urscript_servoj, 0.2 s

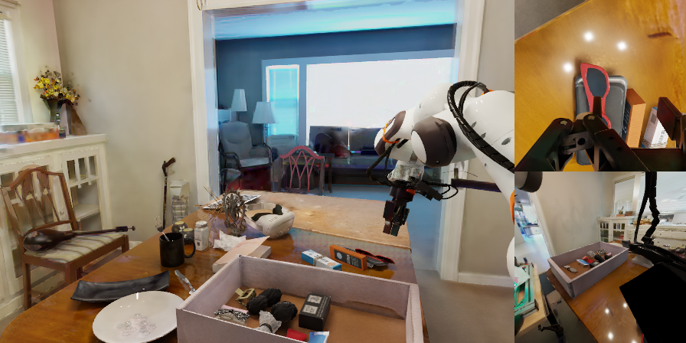R joints -53 51 -24 -66 36 96 -64, 327 -608 124, 15 35 -92, 27 88 38, 56. Camera 197 548 539, 47 -86 -19, -88 -48 -1
servoj([-0.9166, 0.8940, -0.4268, -1.1571, 0.6242, 1.6725, -1.1089])
rq_move(90)

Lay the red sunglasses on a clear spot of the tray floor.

servoj([-0.9576, 1.0157, -0.4202, -0.9739, 0.5994, 1.6124, -1.0957])
rq_move(91)
